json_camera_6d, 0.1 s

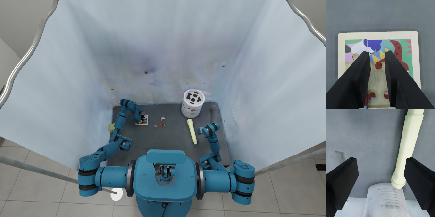R 327 190 1352, -4 27 96, -99 13 -8, 54. L -184 91 1517, 41 46 78, 0 86 -51, 16. Camera 1382, 0 -51 -86
{"right": {"position": [0.327, 0.190, 1.352], "rotation": [0.149, 0.954, -0.261, -0.988, 0.133, -0.078], "gripper": 0.054}, "left": {"position": [-0.184, 0.091, 1.517], "rotation": [0.911, -0.211, -0.354, 0.001, 0.860, -0.510], "gripper": 0.016}}

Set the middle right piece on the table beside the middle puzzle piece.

{"right": {"position": [0.327, 0.190, 1.352], "rotation": [0.149, 0.954, -0.261, -0.988, 0.133, -0.078], "gripper": 0.054}, "left": {"position": [-0.184, 0.093, 1.519], "rotation": [0.911, -0.205, -0.357, -0.007, 0.860, -0.510], "gripper": 0.010}}
